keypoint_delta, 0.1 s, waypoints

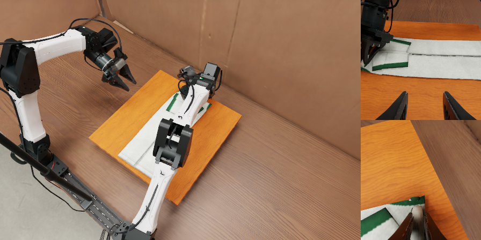R 24 816 661, -38 72 59, 84 0 54, 12. L -186 705 601, 74 47 -48, -53 -2 -84, 36. Camera 917, 0 85 53, 100 0 0

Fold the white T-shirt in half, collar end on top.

R499502502509500505489501492 L501498500496502496502502503
